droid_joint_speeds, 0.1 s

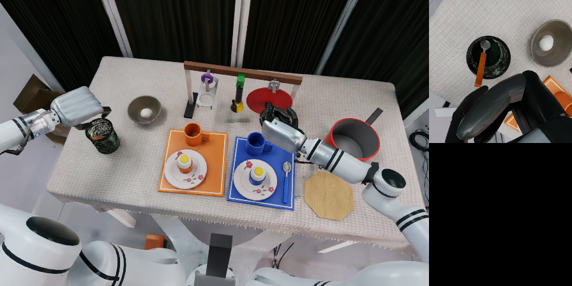R joints 14 -97 65 -86 155 39 -26, 458 -109 225, 89 -4 -46, 0 100 -9, 37, tips -24 98 118, -41 128 136, -37 79 86, -44 88 62, -63 86 55. L joints -25 -53 -4 -71 119 66 -6, 377 398 167, 12 -9 -99, 70 -70 15, 32, tips 6 92 116, 25 120 142, 24 83 82, 40 84 70, 57 81 61. Camera 5 1 834, 47 7 -88, 15 -99 0

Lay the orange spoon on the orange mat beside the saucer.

[-0.20, 0.13, 0.34, 0.28, -0.27, 0.64, 0.18, 0.57, 0.000, 0.000, 0.000, 0.000, 0.000, 0.000, 0.000, 0.000, 0.000, 0.000, 0.000, 0.000, 0.000, 0.000, 0.000, 0.01, -0.01, 0.11, 0.37, 0.36, 0.43, -0.01, 0.70, 0.000, 0.000, 0.000, 0.000, 0.000, 0.000, 0.000, 0.000, 0.000, 0.000, 0.000, 0.000, 0.000, 0.000, 0.000]
